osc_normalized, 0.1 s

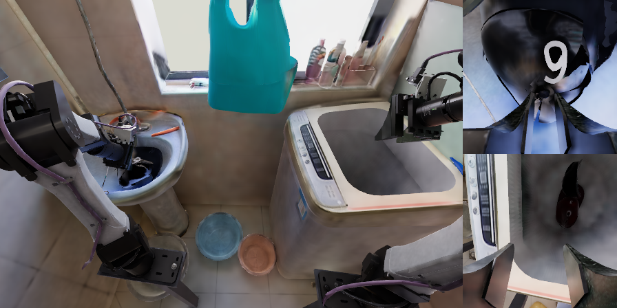R 338 -356 671, 60 22 -77, 13 -98 -18, 59. L 313 485 475, 53 8 -84, -4 -99 -12, 23. Camera -107 5 1034, 68 11 -73, 13 -99 -3

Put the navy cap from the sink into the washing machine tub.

[0.000, 0.000, 0.000, 0.000, 0.000, 0.000, -0.38, -0.017, -0.012, 0.037, -0.006, 0.030, 0.006, 1.00]
